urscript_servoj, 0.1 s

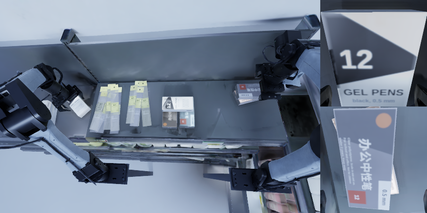R joints -5 101 80 -62 -1 85, 349 -337 105, 12 1 -99, -99 -1 -12, 97. L joints 33 120 85 -56 0 -16, 321 519 18, -2 -1 -100, 76 -65 0, 85. Camera 11 -2 710, 38 11 -92, 4 -99 -10
servoj([-0.0787, 1.7705, 1.3907, -1.0750, -0.0165, 1.4851]) # right
rq_move(3) # right
servoj([0.5773, 2.0899, 1.4873, -0.9857, 0.0018, -0.2808]) # left
rq_move(34) # left

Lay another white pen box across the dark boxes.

rq_move(0) # right
servoj([0.5760, 2.0962, 1.4682, -0.9604, 0.0018, -0.2651]) # left
rq_move(50) # left
